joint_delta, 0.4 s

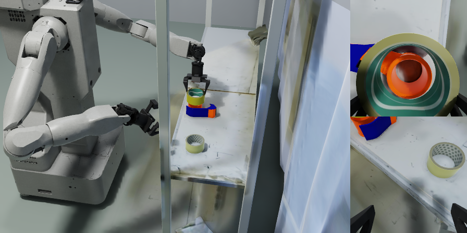R joints 0 -62 27 124 -53 -35 -2, 483 -182 131, 60 51 -62, 65 -76 0, 89. L joints 43 39 -48 -89 -15 38 82, 615 141 113, 2 -33 -94, -100 -7 0, 89. Torso joints -625. Base. Camera 842 -1698 1372, -14 78 -61, 98 18 0

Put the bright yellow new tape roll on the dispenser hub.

R500500500500500500500501 L495507502498503496490459 B500500500
